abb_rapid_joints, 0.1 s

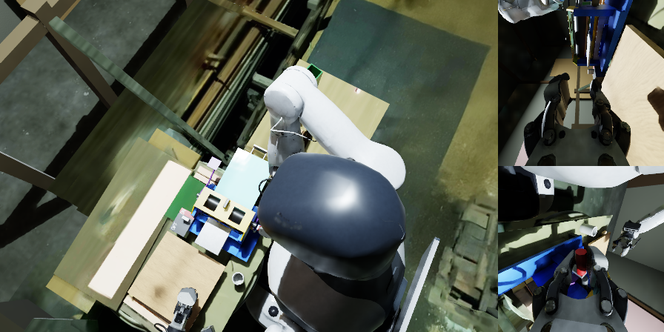R joints -151 79 100 -128 -107 31 9, 160 -23 151, -19 75 -63, -3 64 77, 20. L joints 81 -36 -56 -66 115 42 83, 289 266 161, 18 -98 0, 0 0 -100, 34. Camera 150 125 1337, 15 -27 -95, -87 -50 0
T_ROB_R: MoveAbsJ [-150.8,79.3,100.0,-127.8,-107.2,31.3,9.1], vmax, fine, tool0;
T_ROB_R: g_MoveTo 20.5;
T_ROB_L: MoveAbsJ [81.3,-36.1,-56.1,-66.5,115.1,41.8,82.8], vmax, fine, tool0;
T_ROB_L: g_MoveTo 34.4;

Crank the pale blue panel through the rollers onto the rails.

T_ROB_R: MoveAbsJ [-150.8,79.2,100.0,-127.8,-107.3,31.4,9.1], vmax, fine, tool0;
T_ROB_R: g_MoveTo 15.0;
T_ROB_L: g_MoveTo 35.9;
